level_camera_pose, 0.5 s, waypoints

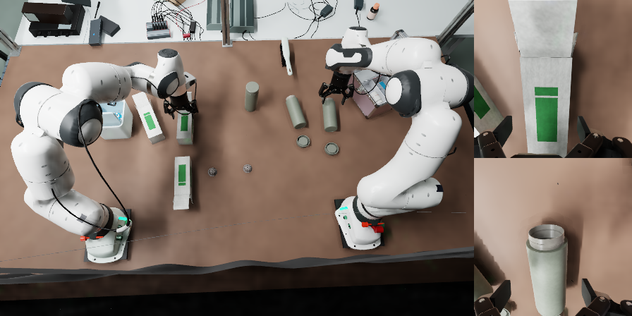R 464 1146 749, -2 93 -36, 100 0 -5, 90. L -240 1136 665, 0 98 -18, 100 0 3, 86. Camera 1226, 1 93 38, 100 -1 0
R616787437498593464600500495090 L440784416500598482600500503086

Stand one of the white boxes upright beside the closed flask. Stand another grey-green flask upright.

R616798434498593464600500495090 L440797414500598482600500503086
